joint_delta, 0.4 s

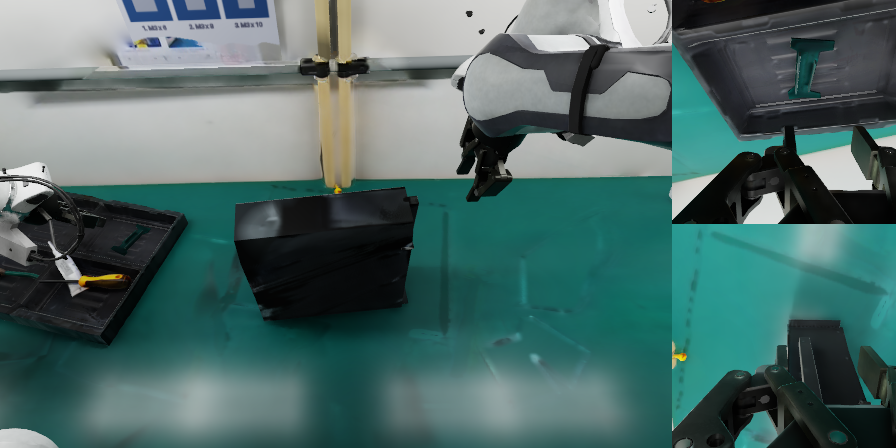R joints 33 -10 -23 -126 2 125 -88, 524 -224 308, 13 12 -98, -98 -10 -14, 55. L joints 94 55 -69 -119 51 153 23, 619 557 134, 49 -23 -84, 43 90 0, 45. Camera 9 -13 795, 66 3 -75, 0 -100 -3

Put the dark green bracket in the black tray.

R500500500500500500500501 L498509500504500500502501
